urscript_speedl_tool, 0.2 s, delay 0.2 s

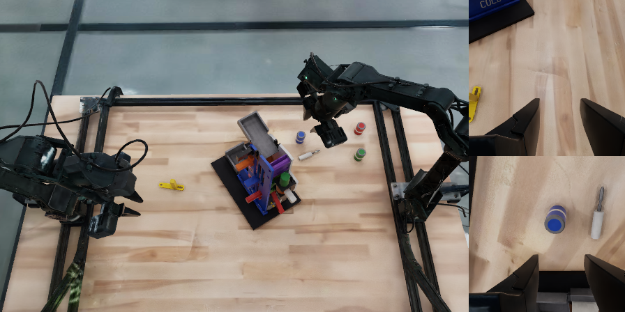R 198 920 533, -23 97 9, 37 18 -91, 34. L -228 817 263, 57 81 -13, -2 -14 -99, 30. Camera 1041, -1 90 43, 100 1 0

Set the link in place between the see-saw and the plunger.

speedl(in_tool([0.009, 0.066, 0.057, -0.26, 0.12, -0.04]), a=5) # right
rq_move(143) # right
speedl(in_tool([0.000, 0.000, 0.000, 0.00, 0.00, 0.00]), a=5) # left
rq_move(159) # left
